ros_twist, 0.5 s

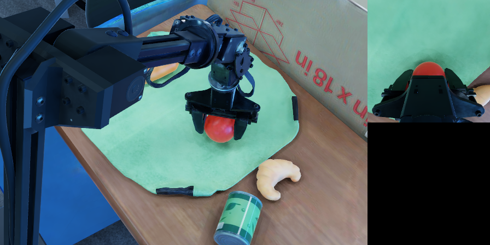R 323 94 29, 1 0 -100, 65 -76 1, 42. Camera 39 -205 590, 35 48 -80, 80 -59 0

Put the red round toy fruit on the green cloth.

twist: {linear: {x: 0.001, y: 0.000, z: 0.001}, angular: {x: 0.01, y: -0.02, z: 0.00}}
gripper: {position: 0.051}
